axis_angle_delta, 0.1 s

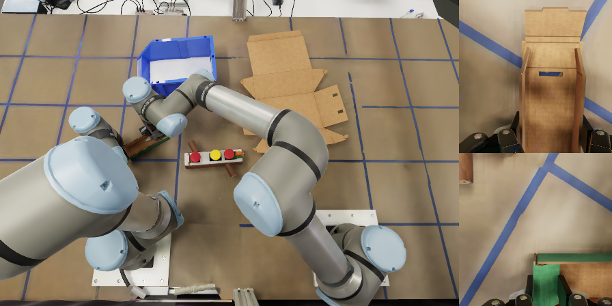R 417 303 30, 0 0 -100, -52 86 0, 27. L 333 445 12, 0 0 -100, 85 53 0, 56. Camera 28 52 959, 31 -1 -95, 0 -100 1

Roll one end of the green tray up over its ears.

right position: 0.1 -0.3 -0.3; rotation: 0.42 0.91 -0.03 0.5; gripper: 1.8
left position: 0.0 0.0 0.0
